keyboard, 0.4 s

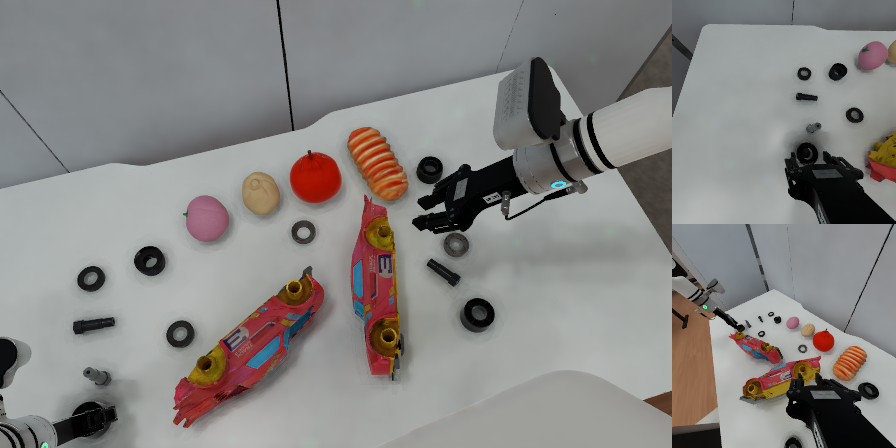R 113 575 307, -66 75 4, 28 20 94, 30. L -322 706 74, -7 97 25, 96 0 29, 58. Camera 748, 0 89 45, 100 0 0

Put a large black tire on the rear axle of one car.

L> a2 f12 w3 x1
